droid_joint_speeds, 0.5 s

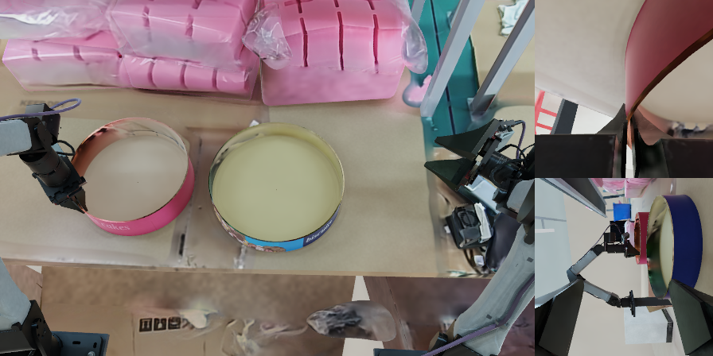R joints -29 132 61 49 -83 68, 420 -383 171, 58 82 -5, -2 -4 -100, 87. L joints 9 119 69 -41 0 -30, 317 384 61, -1 -1 -100, 64 -77 0, 3. Camera -86 -83 987, 47 5 -88, 5 -100 -3

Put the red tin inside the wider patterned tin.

[0.00, 0.00, 0.00, 0.00, 0.00, 0.00, 0.00, 0.03, -0.18, 0.14, -0.28, 0.13, -0.03, 1.00]
